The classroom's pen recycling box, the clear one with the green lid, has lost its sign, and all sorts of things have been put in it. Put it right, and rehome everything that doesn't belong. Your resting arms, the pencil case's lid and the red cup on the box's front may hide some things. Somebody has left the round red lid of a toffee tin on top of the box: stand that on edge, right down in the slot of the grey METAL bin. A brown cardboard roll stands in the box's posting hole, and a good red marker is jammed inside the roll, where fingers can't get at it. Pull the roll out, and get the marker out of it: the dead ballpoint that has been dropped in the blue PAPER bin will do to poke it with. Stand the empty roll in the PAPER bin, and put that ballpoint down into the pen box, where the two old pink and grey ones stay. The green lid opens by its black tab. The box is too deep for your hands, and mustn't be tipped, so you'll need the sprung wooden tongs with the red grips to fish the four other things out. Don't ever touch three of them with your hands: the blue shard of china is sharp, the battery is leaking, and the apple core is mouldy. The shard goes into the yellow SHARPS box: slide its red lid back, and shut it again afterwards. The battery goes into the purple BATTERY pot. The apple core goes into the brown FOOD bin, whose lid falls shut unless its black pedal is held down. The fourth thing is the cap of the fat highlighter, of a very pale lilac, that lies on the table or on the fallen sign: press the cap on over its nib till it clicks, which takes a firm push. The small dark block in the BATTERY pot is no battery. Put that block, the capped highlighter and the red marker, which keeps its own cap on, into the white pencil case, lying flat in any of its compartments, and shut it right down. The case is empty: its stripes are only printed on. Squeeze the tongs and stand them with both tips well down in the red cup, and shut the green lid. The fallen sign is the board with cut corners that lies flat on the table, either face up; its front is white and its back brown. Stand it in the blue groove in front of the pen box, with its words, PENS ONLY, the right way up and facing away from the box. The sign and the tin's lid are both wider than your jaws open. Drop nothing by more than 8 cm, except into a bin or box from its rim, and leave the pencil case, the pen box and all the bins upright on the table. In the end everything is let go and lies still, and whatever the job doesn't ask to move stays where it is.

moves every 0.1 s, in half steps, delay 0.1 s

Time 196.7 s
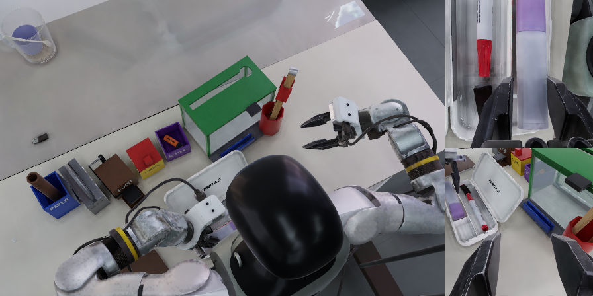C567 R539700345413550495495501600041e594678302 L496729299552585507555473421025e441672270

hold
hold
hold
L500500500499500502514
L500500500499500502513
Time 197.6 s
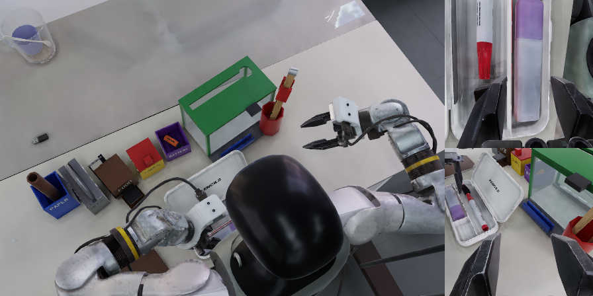C567 R539700345413550495495501600041e594678302 L496729299552585507555474421036e441673270

hold
hold
L491468499
L484438500501500498500
L463440500506498482500
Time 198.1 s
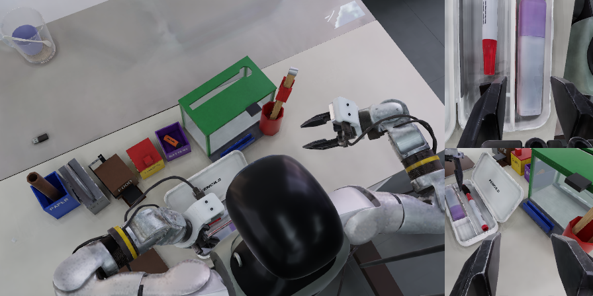C567 R539700345413550495495501600041e594678302 L494727300551586508556475421036e441670268

L447460499507496467500
L456480509511496474500
L453484517517496475500
L444486514516490468500
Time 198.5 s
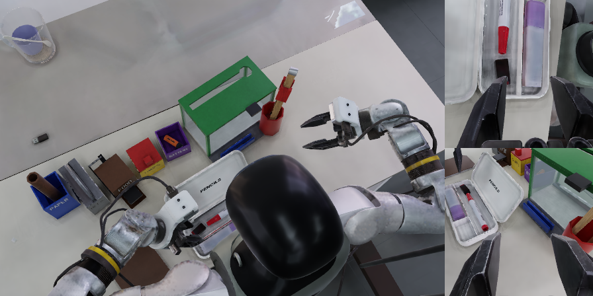C567 R539700345413550495495501600041e594678302 L486720299562577512555468423036e441663257

L424488516519482467500
L426482520521480468500
L432486521522474471500
L440488523520468473500
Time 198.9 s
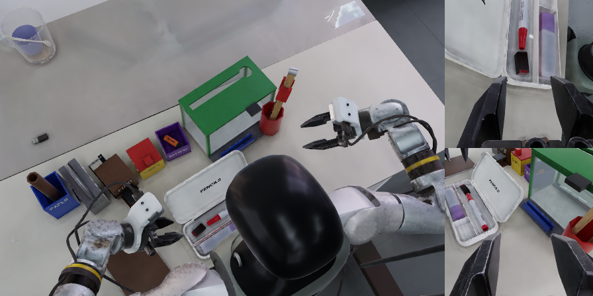C567 R539700345413550495495501600041e594678302 L474718302574562527557463426036e442663252

L453496526520466477500
L464500530519464479500
L478502522512476486500
L483504522512476491500
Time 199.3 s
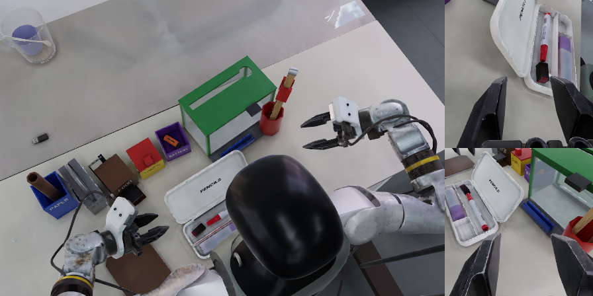C567 R539700345413550495495501600041e594678302 L467717306575547547565462434036e443666250

L488508521511474493500
L491510520512472491500
L492504514507482495500
L493504512506486497500
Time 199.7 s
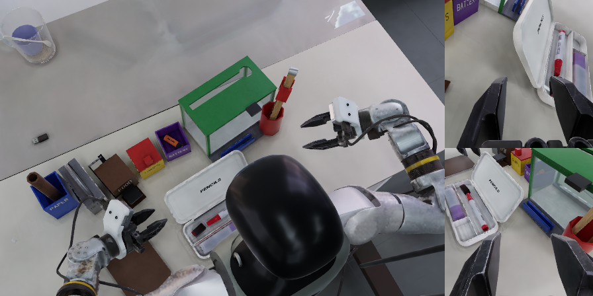C567 R539700345413550495495501600041e594678302 L466718310569540560572463441036e443668250

L494508510505486496500
L495510513506482494500
L495510513506480494500
L494508510507484495500
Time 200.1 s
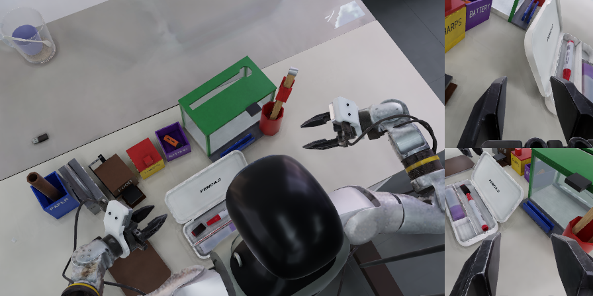C567 R539700345413550495495501600041e594678302 L465719312565536567576462447036e443671250

L494504506504490498500
L495502501
L497502498
L498502496
